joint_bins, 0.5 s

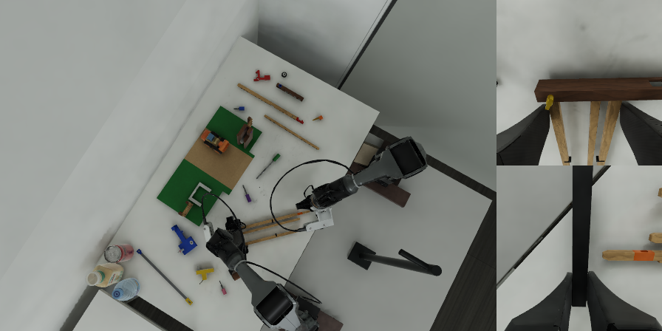R joints 56 94 -49 3 49 -81, 143 -78 39, -1 0 -100, 72 69 -1, 12. L joints -17 113 -73 -17 63 -52, 304 152 28, -21 -19 -96, 70 -72 -1, 65. Camera 291 131 1440, 8 -14 -99, -86 -50 0

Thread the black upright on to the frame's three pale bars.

126 139 126 130 120 124 0 128 128 128 128 128 128 72
